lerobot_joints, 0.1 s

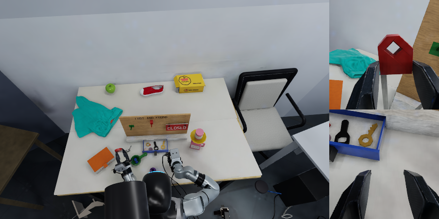R joints -36 -44 36 -35 90 37 -69, 302 -84 66, 77 14 -63, 18 -98 -1, 39. L joints -8 33 -26 -6 -24 -37 52, 313 223 144, 88 35 31, 25 -91 31, 36. Camera -82 -23 1177, 55 -2 -84, -5 -100 -1
{"right_j1.pos": -36.4, "right_j2.pos": -44.4, "right_j3.pos": 36.5, "right_j4.pos": -35.3, "right_j5.pos": 90.3, "right_j6.pos": 37.3, "right_j7.pos": -68.8, "right_grip.pos": 48, "left_j1.pos": -8.3, "left_j2.pos": 32.9, "left_j3.pos": -26.3, "left_j4.pos": -6.5, "left_j5.pos": -23.9, "left_j6.pos": -37.1, "left_j7.pos": 51.8, "left_grip.pos": 45}

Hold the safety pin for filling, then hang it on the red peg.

{"right_j1.pos": -36.4, "right_j2.pos": -44.4, "right_j3.pos": 36.5, "right_j4.pos": -35.3, "right_j5.pos": 90.3, "right_j6.pos": 37.3, "right_j7.pos": -68.8, "right_grip.pos": 49, "left_j1.pos": -6.4, "left_j2.pos": 31.3, "left_j3.pos": -26.7, "left_j4.pos": -4.5, "left_j5.pos": -22.3, "left_j6.pos": -41.4, "left_j7.pos": 51.5, "left_grip.pos": 31}
